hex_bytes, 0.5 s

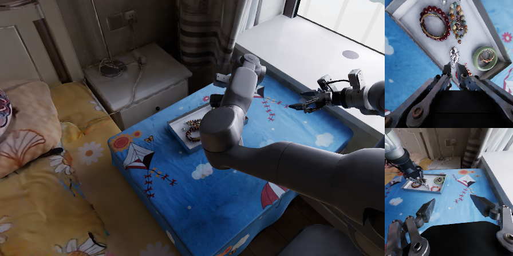R 387 725 774, -62 57 54, 66 0 75, 88. L 119 848 778, -20 97 12, 14 -9 99, 14. Camera 904, 0 75 66, 100 0 0

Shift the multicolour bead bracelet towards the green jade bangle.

80080080080080080000085781787C7EA800802FFF
